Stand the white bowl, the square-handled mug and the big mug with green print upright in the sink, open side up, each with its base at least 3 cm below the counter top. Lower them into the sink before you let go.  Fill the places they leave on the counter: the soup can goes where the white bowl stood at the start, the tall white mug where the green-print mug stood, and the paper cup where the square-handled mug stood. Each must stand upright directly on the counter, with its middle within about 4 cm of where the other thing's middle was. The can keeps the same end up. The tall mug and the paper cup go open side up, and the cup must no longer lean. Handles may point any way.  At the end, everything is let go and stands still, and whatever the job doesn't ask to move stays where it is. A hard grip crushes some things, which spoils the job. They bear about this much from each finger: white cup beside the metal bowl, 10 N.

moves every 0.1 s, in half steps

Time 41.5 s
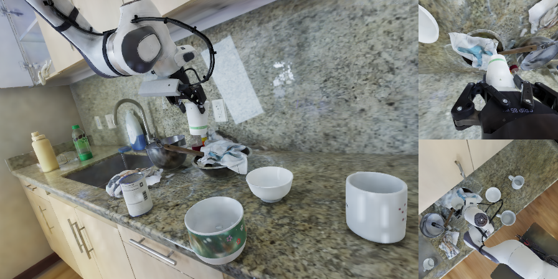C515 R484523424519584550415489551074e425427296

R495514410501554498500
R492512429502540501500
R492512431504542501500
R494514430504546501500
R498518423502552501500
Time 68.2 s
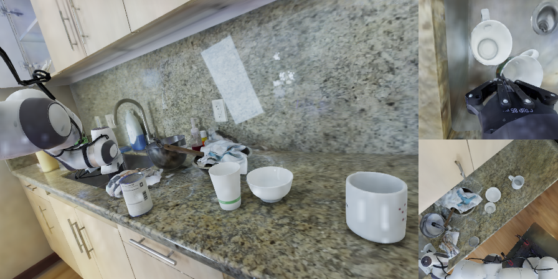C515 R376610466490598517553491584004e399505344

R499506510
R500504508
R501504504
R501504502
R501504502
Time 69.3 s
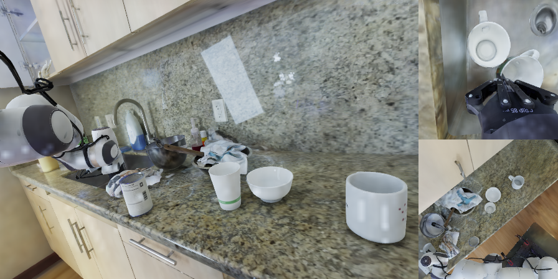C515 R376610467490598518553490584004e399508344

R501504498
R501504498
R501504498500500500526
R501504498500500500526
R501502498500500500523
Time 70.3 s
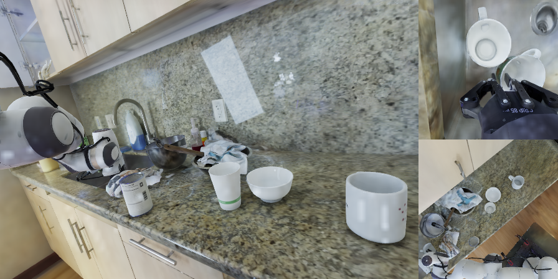C515 R376611467490598518553490584030e400509344

R497490497
R498498493
R499504489
R499506489
R498502493
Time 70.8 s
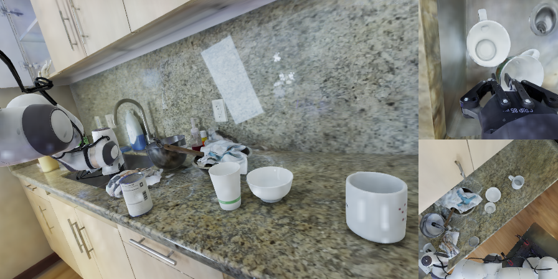C515 R376610467490598518553490584030e399508344

hold
hold
hold
hold
hold
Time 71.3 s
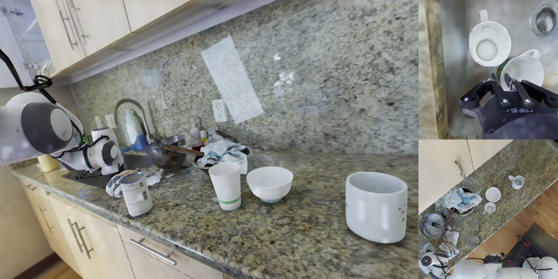C515 R376610467490598518553490584030e399506344

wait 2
R499466498
R497428495
R503384482
R508352469
R527340447497498497500
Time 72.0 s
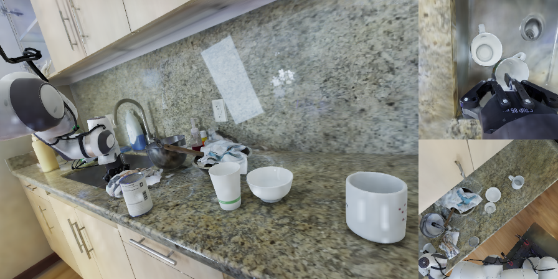C515 R376595468489597520553489584030e400492343

R542342429497496497500
R566358410497494495500
R584372398498492493500
R598384390498492493500
R605392388500492494500
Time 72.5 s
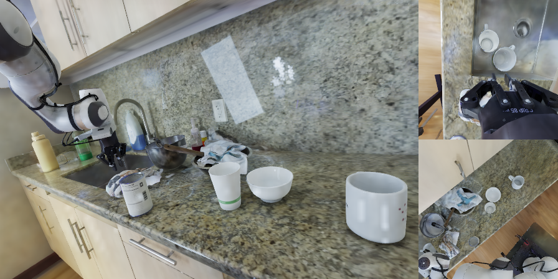C515 R384571458491598519549488586030e403463336

R607394388502492492500
R608394392502490492500
R607394396504490493500
R609394403504490493500
R601410418506492493500
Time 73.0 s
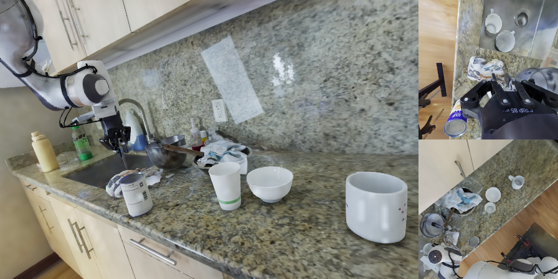C515 R406550438493598519543486589030e411439318

R592428430506492493500
R582442441506492493500
R562458461504494495500
R565466466505494495500
R571470467505494495500
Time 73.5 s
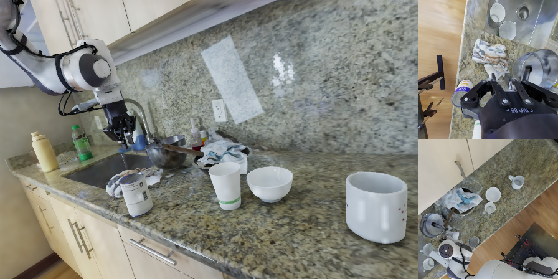C515 R419541426495598519538484591030e415430305

R582472464505494495500
R571474474505496495500
R574476472505496495500
R574480470507496496500
R582482466507496496500
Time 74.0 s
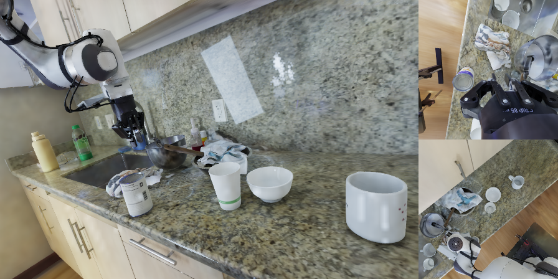C515 R431539417497598520534483592030e417427298

R571484474507496498500
R574486472507496498500
R576486471507496496500
R585488469507496496500
R573488476507496496500
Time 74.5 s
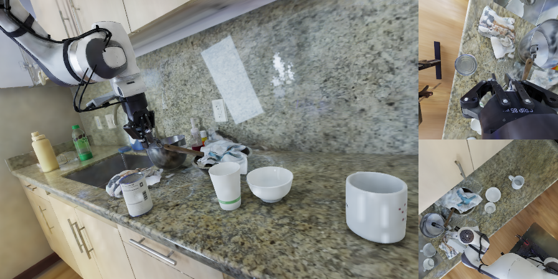C515 R444540408497598521531481593030e419424291

R575490475507496496500
R578490473507496496500
R585492469505496495500
R575490477505496495500
R579490478507496496500
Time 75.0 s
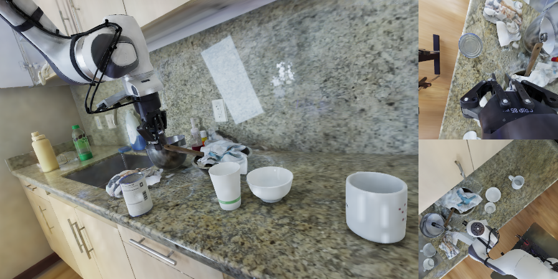C515 R457541399498598522528480594030e421423287

R581490476508496494500
R589492470508494494500
R577490477505496495500
R579490476505496495500
R583490475508496494500
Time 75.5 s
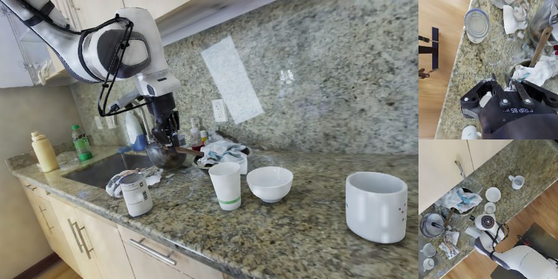C515 R467542391498597523525478594030e422422284

R591492471508494494500
R580490478506496493500
R583490477506496493500
R585490475506496493500
R593492471508494494500
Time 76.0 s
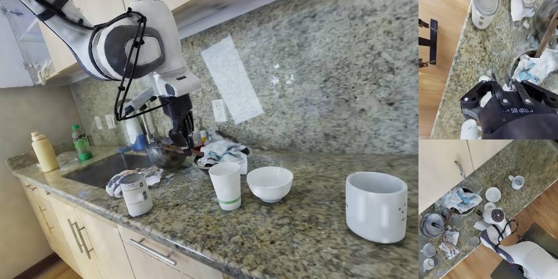C515 R481544382499597525521476595030e424422282

R583492477506496493500
R587494476506496493500
R589496477506496493500
R599500473506494493500
R588500480504496493500
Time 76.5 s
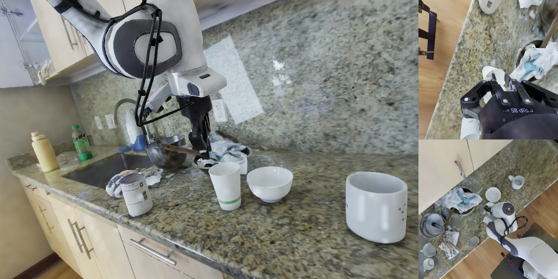C515 R492545374499596527518473595030e426422280

R594508482504496493500
R596514482504496493500
R607520479504494493500
R599518487502496492500
R605522489503496490500
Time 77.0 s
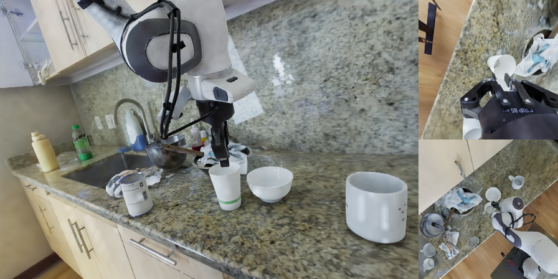C515 R504549364499595530515470594030e430423282

R609526494503494490500
R616532494503494490500
R608530498500496492500
R603532503500496492500
R592530511500496492500
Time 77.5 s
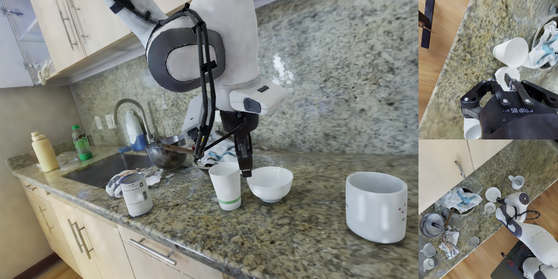C515 R514554359500595531512469594030e434425286

R585528515502496494500
R580526518502498494500
R574522518502498494500
R567516520500498494500
R563512521500498494500
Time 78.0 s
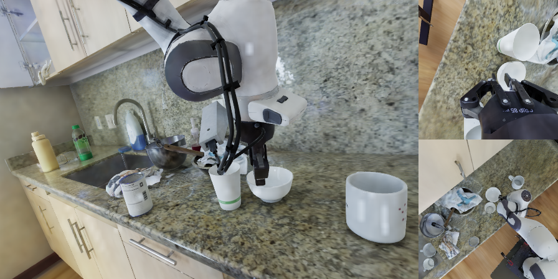C515 R521560356500595531510469594030e439428290

R560510523502498494500
R560510523
R561510521
R556508521
R552504522
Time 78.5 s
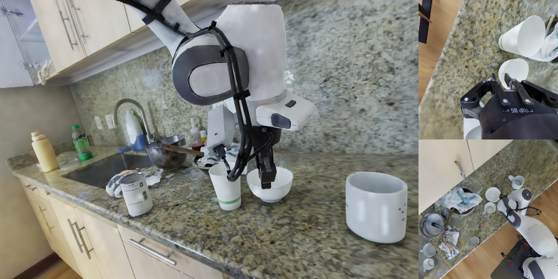C515 R523562355501595532509468594030e441429292

R547502525
R545500527
R545498527
R541496524
R534494520
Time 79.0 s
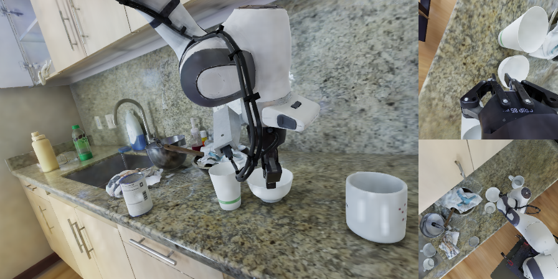C515 R527563357502595531509469594030e443431294

R525492515
R512492509
R503492505
R496494501
R494496498
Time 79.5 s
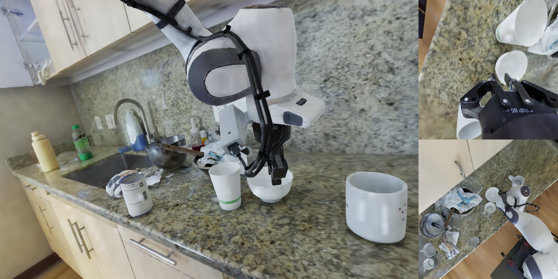C515 R530563359503595532508468594030e444432295

R492496498
R492496498
R492496498
R494496498
R495496496
R497496497
R497496497
R497496497
R497496497
R497498497
R497500495
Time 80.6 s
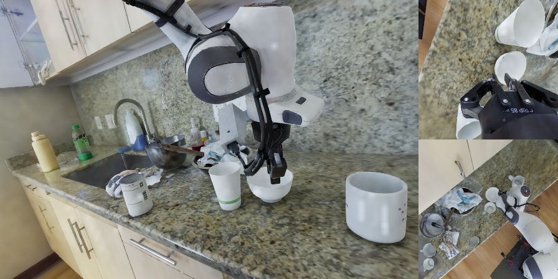C515 R529562359502595532508468594030e444432295

R497502495
R499502498
hold
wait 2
R496518505
R495532511
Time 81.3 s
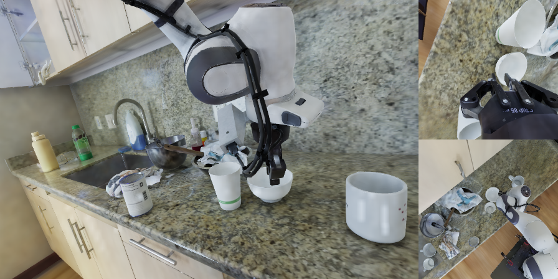C515 R528563359502595533509467594030e444432295

R494534513
R500542515
R509544513
R513544512
R517542513
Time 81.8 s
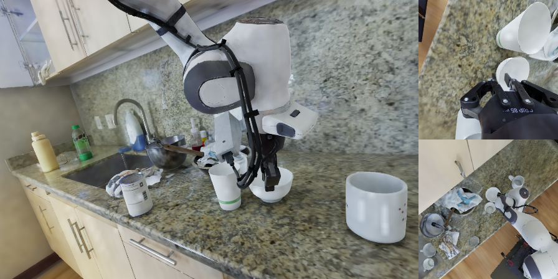C515 R526567360500594533509467594030e445433297

R519538513
R521534516
R524532517
R524532519
R524526517
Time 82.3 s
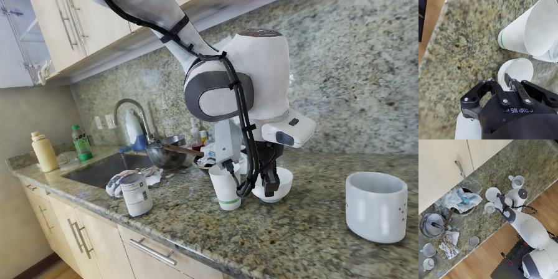C515 R525570361500595532509468594030e446435298

R525522515
R525518513
R524516513
R524516513499502496470
R522516512499502496470
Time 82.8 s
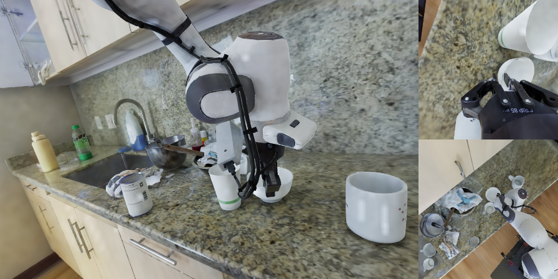C515 R526571361501595532509468594022e447435299

R518516511499500496474
R512512508499500498484
R507508504498500499493
R502508501498500499494
R501506498498500499494
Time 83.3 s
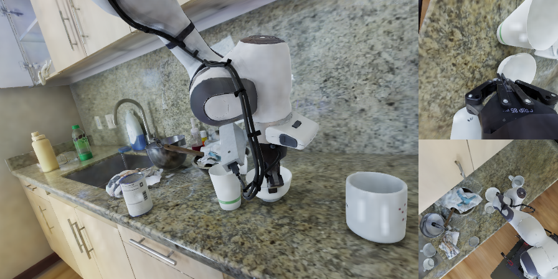C515 R528572363503595532508467594006e448437300

R499506498498500499494
R499506498
R499506498
R499506498
R499506498
R499506498
R499506498
R499506498
R499506498
R499506498
R499506498
R499506498
R499506498
R499506498
R499506498
R499506498
R499506498
R499506498
R499470498
R499434498
R497386497
R491340502501502502494
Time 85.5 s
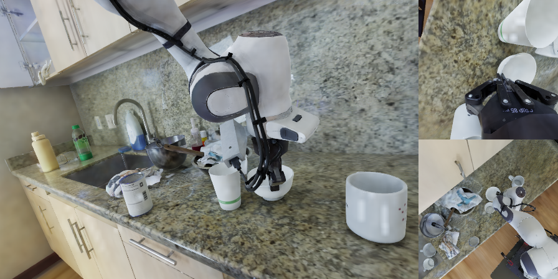C515 R530569362504596529507471595006e446436299

R486350505505502504494
R478332506507504504494
R468326504507504506494
R457318507505506505494
R458354503505504505494
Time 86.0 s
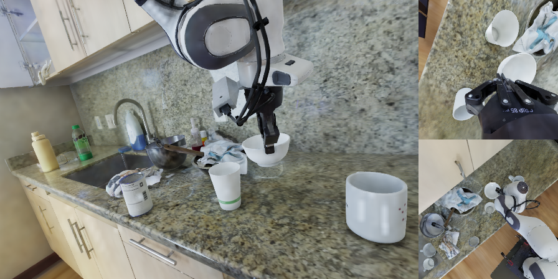C515 R530547365505595530508470595006e439428291

R452350508505504505494
R436358514502504507494
R420356526500504506494
R408378535503504505494
R400402539503504505494
